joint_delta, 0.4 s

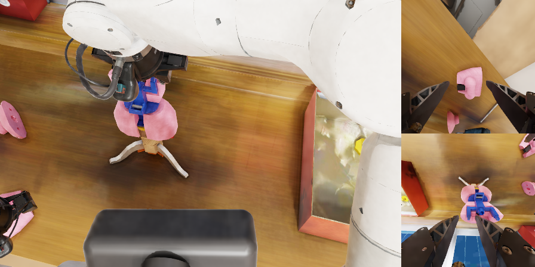R joints 55 -94 -36 -87 38 -13 64, 410 71 331, 28 -7 -96, 18 98 -2, 38. L joints -82 -33 133 -134 32 5 -29, 227 397 66, 21 15 -97, -58 82 0, 82. Camera 0 -25 854, 49 2 -87, 2 -100 -1

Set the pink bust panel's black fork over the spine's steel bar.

R500500500500500500500501 L545563473546526501481501
